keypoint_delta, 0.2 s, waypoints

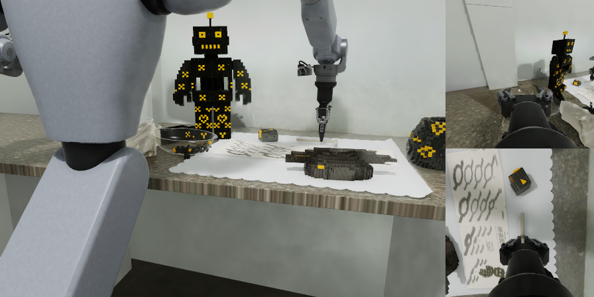R 334 246 1144, 0 100 0, 38 0 92, 9. L -464 49 1199, 50 29 81, 85 1 -53, 90. Camera 270, 0 24 97, 100 0 0

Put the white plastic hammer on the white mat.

R500507504503500510496500493
